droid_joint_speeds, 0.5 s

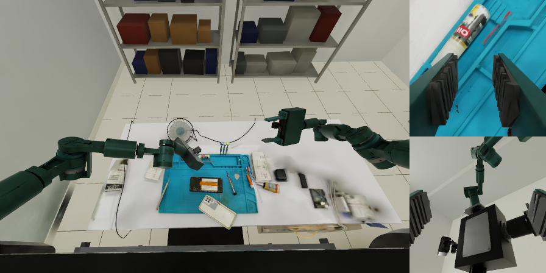R joints -55 68 149 -1 38 124 -19, 450 -252 303, -29 94 20, -56 0 -83, 80. L joints 33 84 8 -68 -46 47 -40, 448 34 62, 24 -34 -91, -80 -60 2, 28. Torso joints 16. Base. Camera 61 -1 847, 56 0 -83, -1 -100 -1

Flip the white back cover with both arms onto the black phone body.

[0.00, 0.00, 0.00, 0.00, 0.00, 0.00, 0.00, 0.00, 0.00, -0.08, 0.36, 0.05, 0.23, -0.92, 0.22, 0.64, 0.000, 0.000, 0.000, 0.000]
